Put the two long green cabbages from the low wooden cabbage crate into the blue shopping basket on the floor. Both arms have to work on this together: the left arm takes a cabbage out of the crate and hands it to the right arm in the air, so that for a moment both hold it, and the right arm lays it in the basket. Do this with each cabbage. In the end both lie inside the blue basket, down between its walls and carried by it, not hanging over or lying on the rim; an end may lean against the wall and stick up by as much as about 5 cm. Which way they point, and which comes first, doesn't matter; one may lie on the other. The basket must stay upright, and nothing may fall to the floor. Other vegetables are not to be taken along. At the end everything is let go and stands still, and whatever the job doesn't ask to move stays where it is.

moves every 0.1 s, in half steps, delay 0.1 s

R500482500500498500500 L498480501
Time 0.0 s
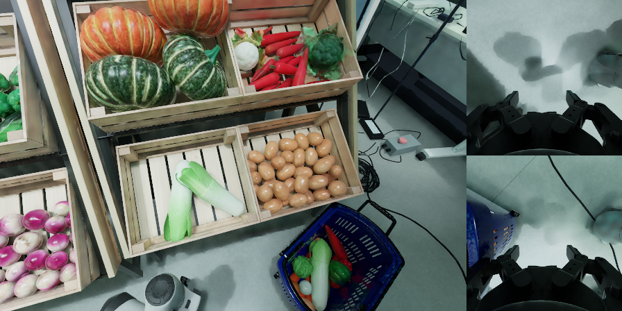C552 R577741224502600499465500406085e536655114 L458742264497600498466497406085e418656154

R500462500500496500500 L500460503503500500500
R499426498500492500500 L498424504506502501500
R498396494498488501500 L495394504507502500500
R498370497498484501500 L494366505508504501500
R496354501498480501500 L492350506510504503500
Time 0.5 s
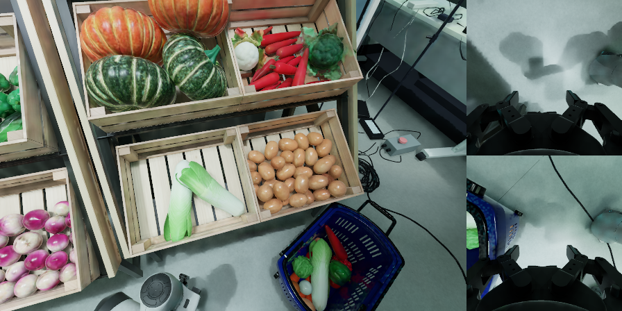C552 R578731225502600500468501405085e535656113 L458731265499600502466501406085e417657152

R495352521497478502500 L489344505511506505500
R495358541497476502500 L489344508511506505500
R495372568495474504500 L489346513511506505500
R497384591494474505500 L492348516509506506500
R498402610489474505500 L496352532509508506500
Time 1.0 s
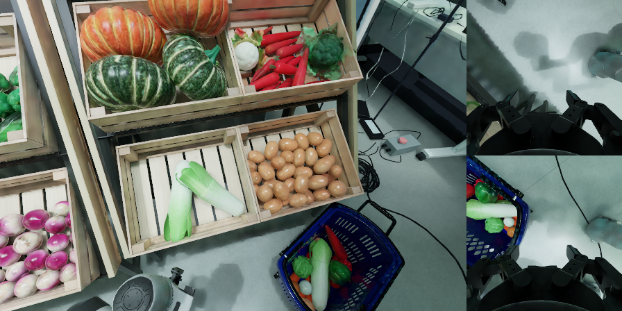C552 R577704230503600504480505402085e537655115 L457702267500599511464510407085e416658150

R496414621489476505500 L500354547510508507500
R496434611489478505500 L506380563507508507500
R496448597489482505500 L510402572506506508500
R494458581489484505500 L513420577506506508500
R494470554492488506500 L509448560500504507500
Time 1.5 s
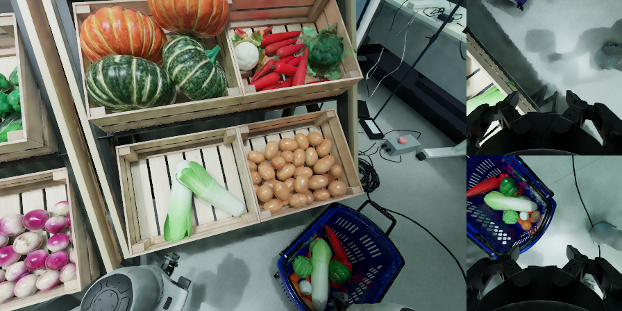C552 R577689249503600503492503400085e544649133 L458677274500598522461520410085e418655155

R491470546494488505500 L511456563503504508500
R492470543494490505500 L512458571505504506500
R488468545494488505500 L515454583507506507500
R490474537494490505500 L512462571506504505500
R490478537494490505500 L514468581508504504500
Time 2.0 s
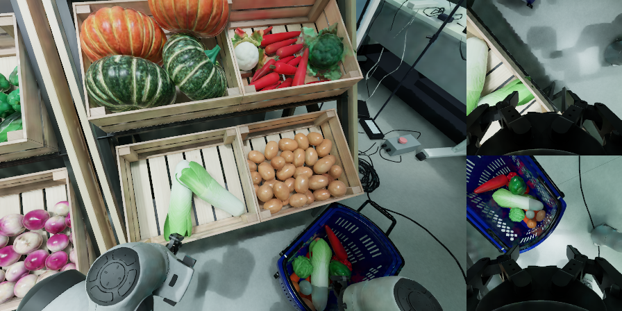C552 R577684257502600502497502400085e547647143 L461668285500597526459523412085e422651165

R490480537495492504500 L518472590509506506500
R491478539495490504500 L521474604512506506500
R491482531495492504500 L515480585509504506500
R492482530494492505500 L517482589508504504500
R492484530494492505500 L518482593511504505500
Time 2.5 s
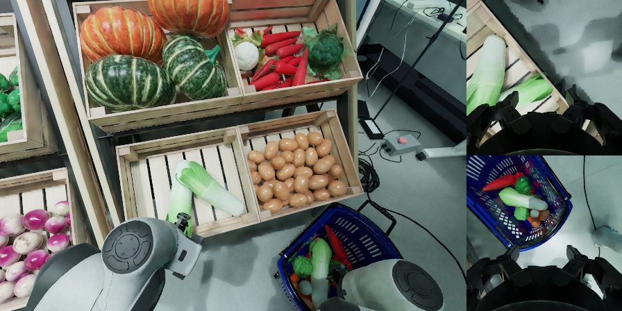C552 R577680263502600502500502400085e548647150 L465664298500595531458528414085e425649175

R491482531494492505500 L521478604512506503500
R490486527495492504500 L514484584508504504500
R490486527495492504500 L514484588508504504500
R489484530495492504500 L515484595511504505500
R492486526495492504500 L513482587511504505500
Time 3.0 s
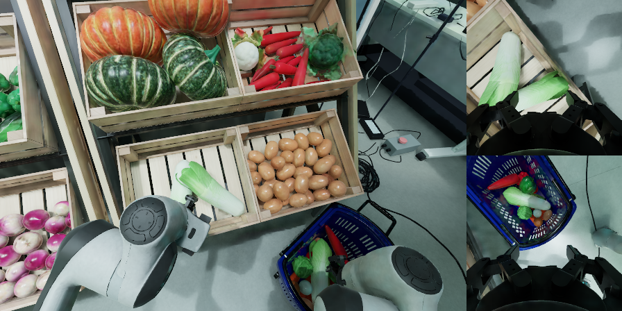C552 R576677267502600502503502400085e550648156 L468661311500593536456532416085e429647185

R491484529495492504500 L514484588511504505500
R491486529495492504500 L513484587511504505500
R492488523495494504500 L509486570508504504500
R492490523495494504500 L508488566508504504500
R491490521495494504500 L507488561507504503500
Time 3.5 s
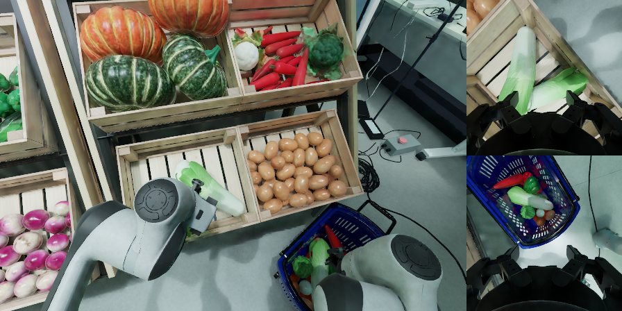C552 R576674271502600502506502400085e551648161 L472659324500591541455537419085e432647194

R491492519495494504500 L504490554505504504500
R491492519495494504500 L505490551505502504500
R492492516495494504500 L502492548505502504500
R492492516495494504500 L502492543505502504500
R491494514495494504500 L502494540505502504500
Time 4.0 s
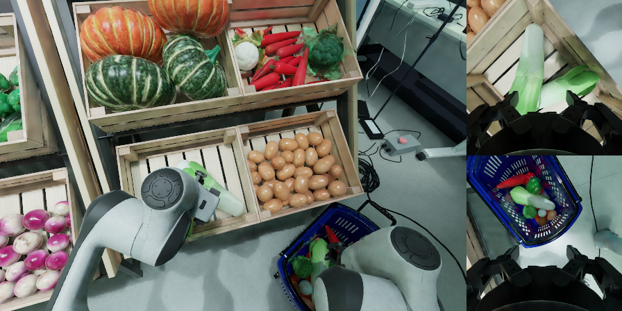C552 R576673274502600502507502400085e551649165 L473658330501590543454538420085e434648199

R491494514495494504500 L501494539505502504500
R492496513495494504500 L501494536505504504500
R493498510495494504500 L501494536505504504500
R492500506495496504500 L500494537505502504500
R491500504495496504500 L499496533505502504500
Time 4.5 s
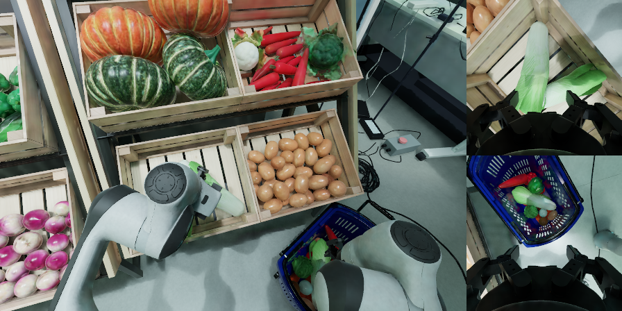C552 R576671276502600502508502400085e552650167 L474657334501590544453539421085e435649202

R491500501495496504500 L497498527
R491502501495496504500 L496498522
R491502501495496504500 L496498518
R491502501495496504500 L496498518
R491502501495496504500 L496498518
R491502501495496504500 L496500518
R491504501496496505500 L496500518
R491504501496496505500 L496500518
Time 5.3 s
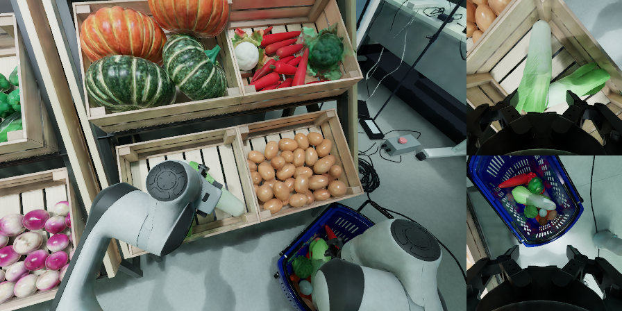C552 R576671276502600502509502400085e552650168 L475657335501589545453540421085e436649204

R492504503 L496500518
R494504502 L496500518
R494504502 L496500515
R494502502 L498500511
R494502502 L501498504
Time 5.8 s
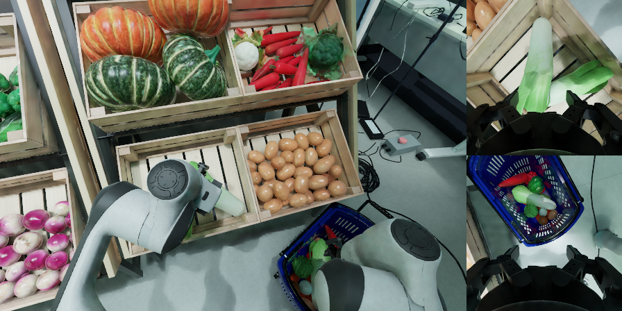C552 R576671276501600502509502400085e552650168 L474657337500589546452540422085e436649205

R494502502
R494502502
R494504502
R497504502
R496502501
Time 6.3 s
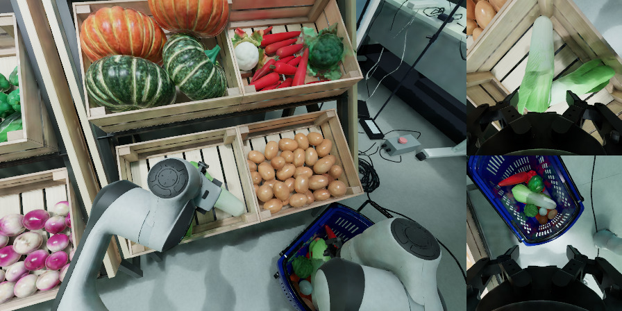C552 R576671276501600501509501400085e552650169 L474657338500589546452540422085e436649205

hold
hold
hold
hold
hold
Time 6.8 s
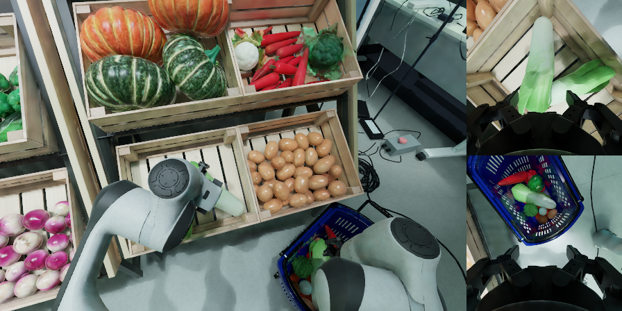C552 R575671276500600501510501400085e552650169 L474657338500589546452540422085e436649205

hold
hold
hold
hold
hold
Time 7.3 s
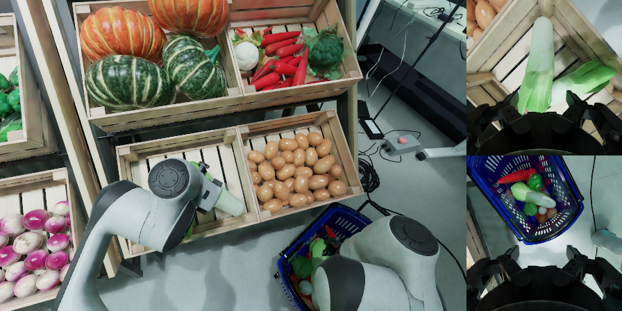C552 R575672277499600500510500401085e553651170 L474657338500589546452540422085e436649205

hold
L507516503
L515528507498502501500
L527554517498504501500
L537574527498506501500
L532566527
L525574534
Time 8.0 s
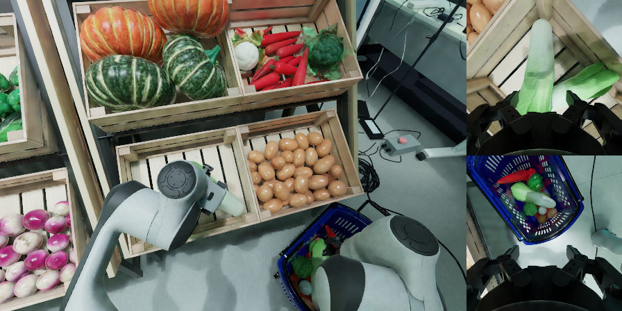C552 R575671277499600500510500401085e553651170 L477663339500589545450539423085e437649206

L519578536502504499500
L511560529
L507558530
L502556530
L501556532
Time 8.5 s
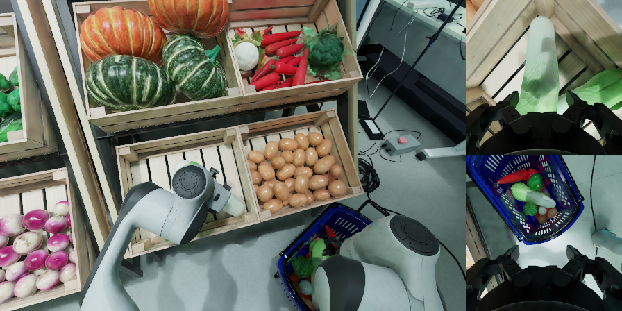C552 R575671277499600500510500401085e553651170 L480674344501590544448538423085e438650209

L501558532
L500550527
L499542523
L499526516502500499460
L498516511504500499460
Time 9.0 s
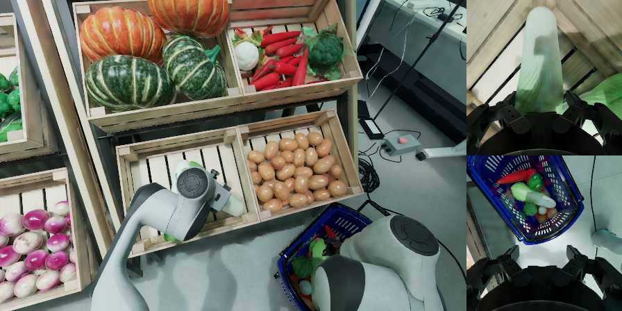C552 R575671277499600500510500401085e553651170 L480683348501590544448538423083e438651210

L499508508504500499460
L498510504502498499460
L498510504502498499460
L498510504502498499460
L498510504502498499460
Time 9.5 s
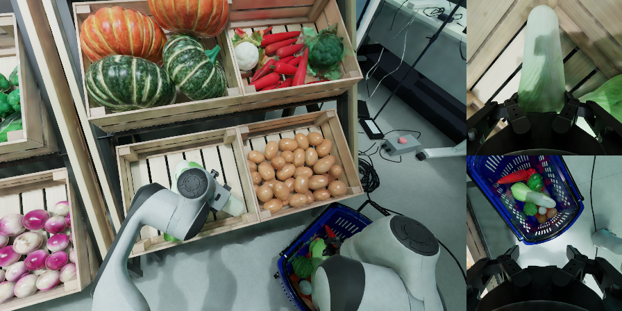C552 R575671277499600500510500401085e553651170 L481683349501589545448539424068e438651211

L498510504
L498510504
L498510504
L498510504
L498510504
L497510502
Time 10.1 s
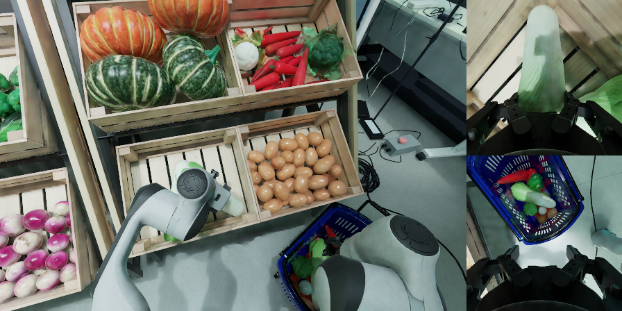C552 R575671277499600500510500401085e553651170 L481683349501589545448539424068e438651211

L498510501
L498508501
L500508503
L500510503
L489490498498500497490
L481472494493500493490
L465436483487502485490
L454404471480506480490
L470376445473504470490
L494364423470500465490
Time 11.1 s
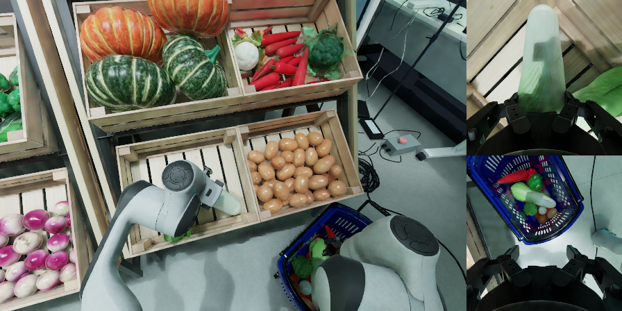C552 R575671277499600500510500401085e553651170 L475677347506591540452538421068e437651211

L531390413471494464490
L558420413475492469490
L572450416474488472490
L562472435480492480490
L562486433482492481490
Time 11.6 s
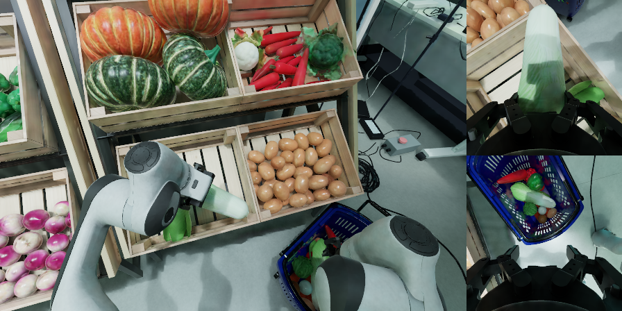C552 R575671276499600500510500401085e553651170 L478661334520594528465534413068e436650210

L564496424482490481490
L570504410479486481490
L559504415481490484490
L559512411482490486490
L558520409482490486490
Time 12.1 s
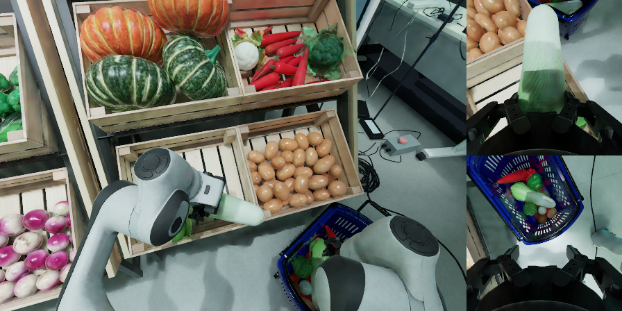C552 R575671276499600500510500401085e553651170 L488662325526594522476528407068e436649207

L562528405482488486490
L553522420486490488490
L557524422488490487490
L559526421487490485490
L565530416485488483490
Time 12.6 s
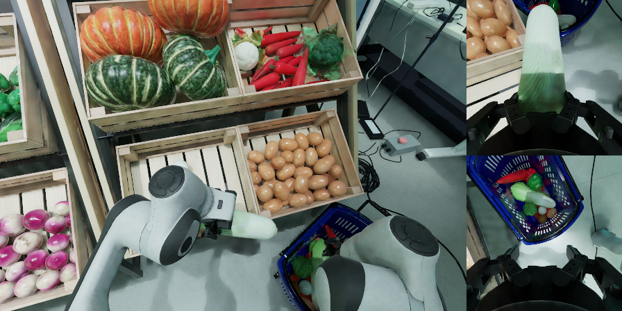C552 R575671276499600500510500401085e553651170 L496668313528595515485520403068e435648199

L555524426489490485490
L557524425489490485490
L557526422489490485490
L563530417488488484490
L553522427491492484490
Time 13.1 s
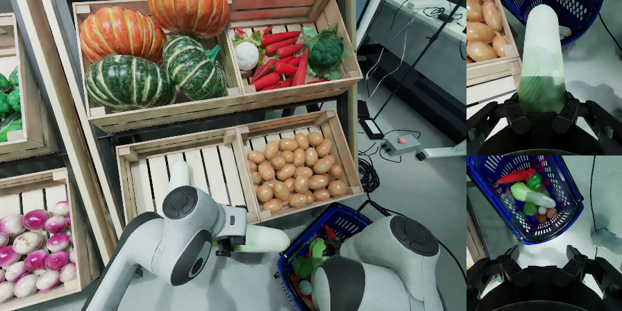C552 R575671276499600500510500401085e553651170 L506675302533594511494514401068e433647192

L555522426491492484490
L557524425491490484490
L562526418490490483490
L551518431492492486490
L553520430494494485490
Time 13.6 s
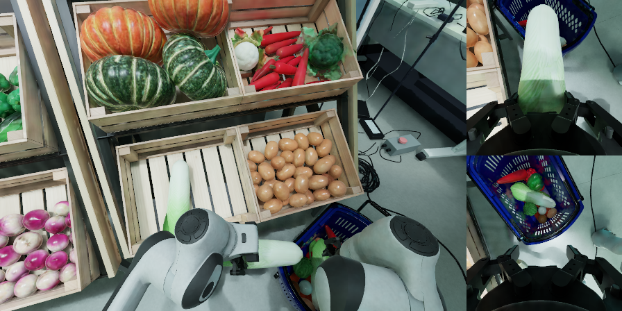C552 R575671276499600500510500401085e553651170 L515682291537592508501508400068e432647185

L553518430493494483490
L547514439494494485490
L547514439494494485490
L543510444494496485490
L538504450495496486490
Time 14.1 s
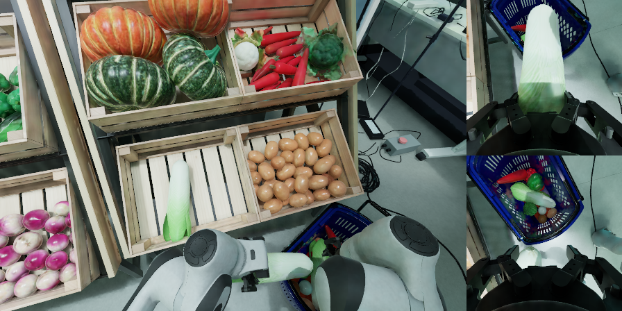C552 R575671276499600500510500401085e553651170 L523688283542590507506504400068e430648180

L533502454496498488490
L531500458496498488490
L529498462496498488490
L529496464497498490490
L525494467497500490490
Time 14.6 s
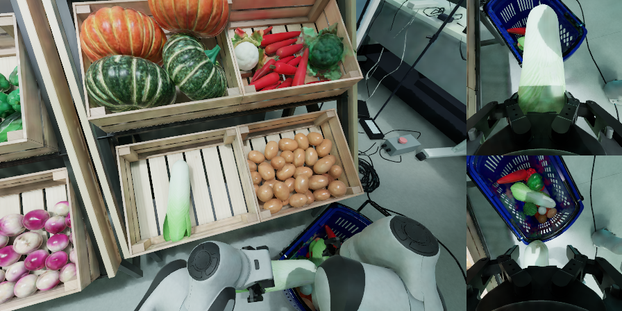C552 R575671276499600500510500401085e553651170 L527691278545589506509502400068e429648177

L527492468497500490490
L523490471499500491490
L524490472499500491490
L523490471497500490490
L523488474497500490490
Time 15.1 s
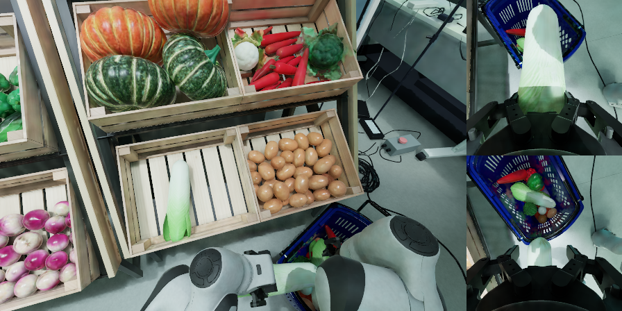C552 R575671276499600500510500401085e553651170 L529692275546588506510502401068e429648176

L518488477497502492490
L516486481498502494490
L516484481498502494490
L516484481498502494490
L516484481498502494490
L514484482498502494490
L514484482498502494490
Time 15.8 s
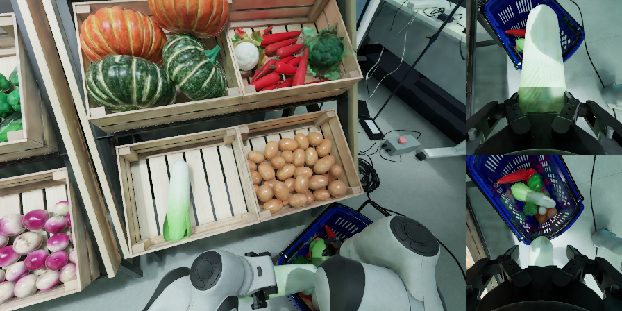C552 R575671276499600500510500401085e553651170 L530693274547588506511501401068e429648175

L514486485498502494490
L509490489
L505494494
hold
hold
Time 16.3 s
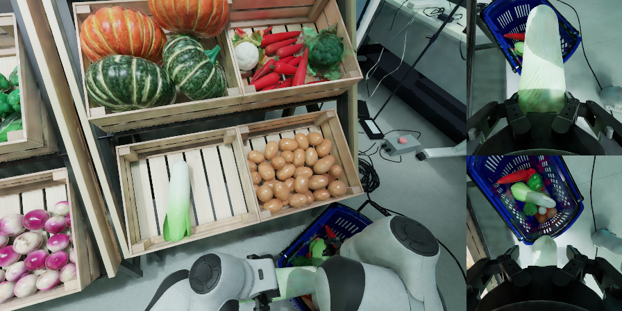C552 R575671276499600500510500401085e553651170 L531691272549587505510500401067e428649174

hold
R486506498
R470512497
R443520492
R419528487
R431524486
R428532483
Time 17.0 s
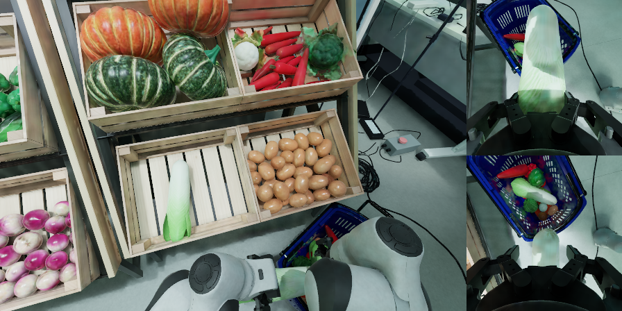C552 R568674277499600500512500401085e551650168 L532691272550587505510500401067e428649174

R429540480501504502500
R445536483
R454546484
R462554485
R472560488
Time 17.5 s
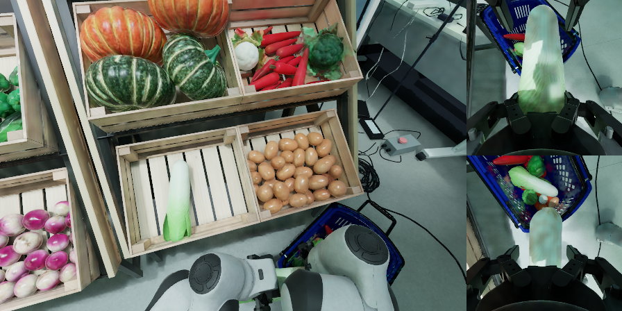C552 R558680275499600500512501401085e549649162 L532691272550587505510500401067e428649174

R477560489
R483550490
R486540491
R489522491500502500460
R489510491500502500460
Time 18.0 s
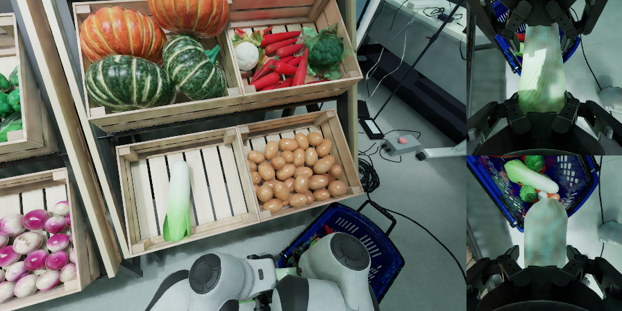C552 R556690275498600500512500401084e548648158 L532691272550587505510500401067e428649174

R488502494500502500460
R489500495500502500460
R490502500500502500460
R490502500500502500460
R490502500500502500460
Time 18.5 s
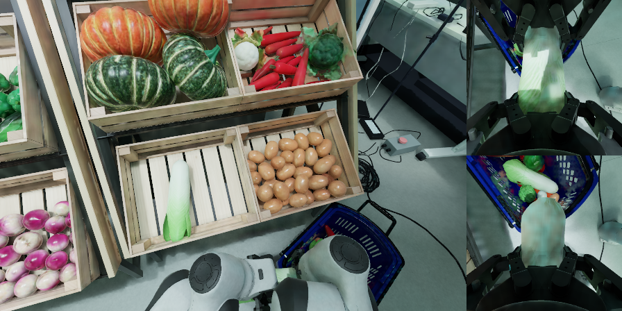C552 R556690274498600500511500401062e548648157 L532691272550587505510500401067e428648174

R490502500500502500460
R490502500
R490502500
R490502500
R490502500
R490502500
R490504500
R492502499 L503496500500498500518
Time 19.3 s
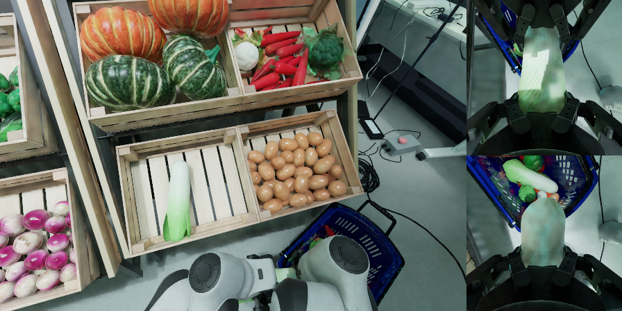C552 R555690274499600500511500401062e548648157 L531691272550587505509500400067e428648174

R493502500 L503498500502498499518
R493502500 L503498500502498499518
R493502500 L503498500502498499517
L489484498500498500509
R507498500 L474472499
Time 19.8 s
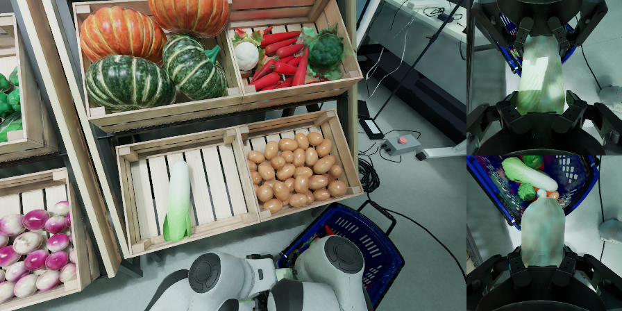C552 R553691274498600500510500401062e547648157 L532690272550587505509500400085e428649174

R522498506503496500490 L453454497500494500500
R534500513503492500490 L435440495498494501500
R543502516504490502490 L428436496500492503500
R561506523504482502490 L420438501500486503500
R574510530505478504490 L414444508501482504500
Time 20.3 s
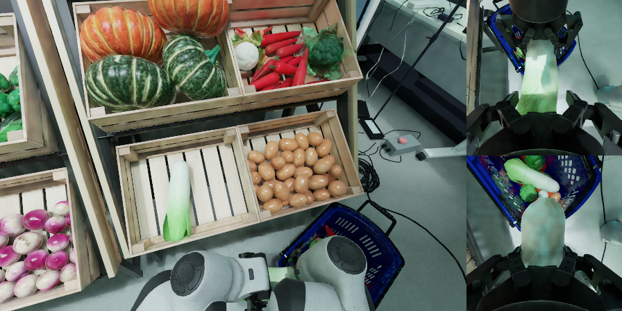C552 R556691275498600502512502401062e548648157 L525680271552585506510501401085e426649171

R581514537505474504490 L409450514502478506500
R566512534502478503490 L426470514500480507500
R570512538502476503490 L429484522502474506500
R577510545505472504490 L432498529502468506500
R589510554508468504490 L427504536503464508500
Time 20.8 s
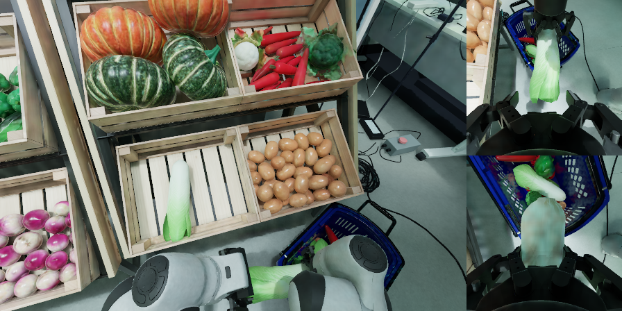C552 R567694279497600504522505403062e550648159 L514670273552584513521502402085e423651165

R574504545505474504490 L439510529502470506500
R578506547505474504490 L442516532504468505500
R582506552505470504490 L443520537505464504500
R591506558507468503490 L437522543508460504500
R577504548505474504490 L449522535506466505500
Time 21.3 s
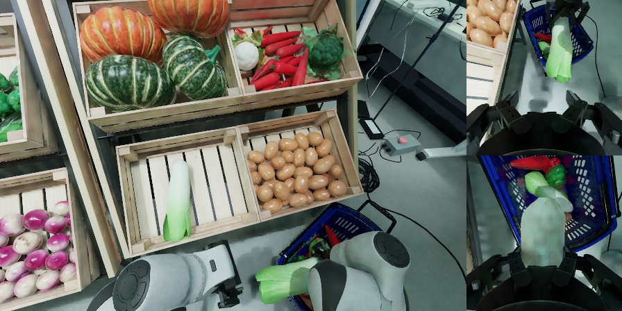C552 R579697285494599508536510407062e553649165 L505669278549584522537503407085e424652162

R578510550505474504490 L449522532508466504500
R582514552505472504490 L447520533508462504500
R591516558507468503490 L442520539509458506500
R575512549506474501490 L451520531506466505500
R576522551504476502490 L449520532506466505500
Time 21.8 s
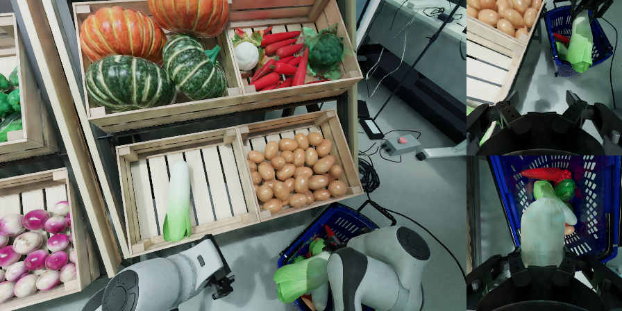C552 R592700291490599511548514413062e557652172 L498669284544583533553505415085e425653158

R576530554504476502490 L447520533508464504500
R584538558505474504490 L441520538509460506500
R570530548504478502490 L451520531508466504500
R566542546502482503490 L449518529508466504500
R561552547501482502490 L446518531508462504500
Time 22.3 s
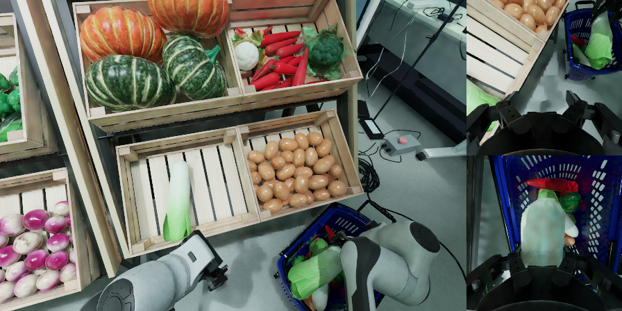C552 R602706298487598512556517419062e562656181 L492670289538582542567507426085e428654155

R561562550502482503490 L440518536509458506500
R550548542501486502490 L449518529506466505500
R545558539501488502490 L448518530506466505500
R540566538498490501490 L447516533508464504500
R537578537498490501490 L441516538508460504500
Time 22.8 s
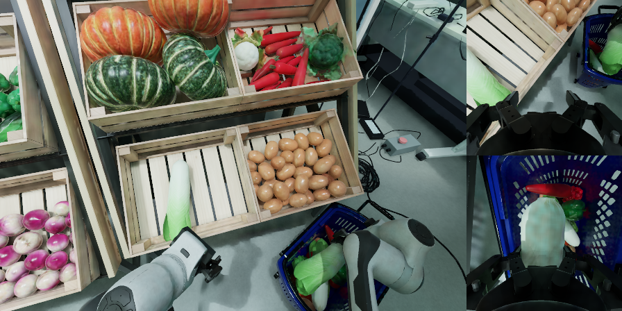C552 R609717303485598512559519422062e566661188 L485671294530581550579508439085e431655153

R532560531498492501490 L449516529508468504500
R531568529498492501490 L448516530508466504500
R530572528499492498490 L445514533508464504500
R528582529499492498490 L440514536509460506500
R524566522499492498490 L449514529508468504500
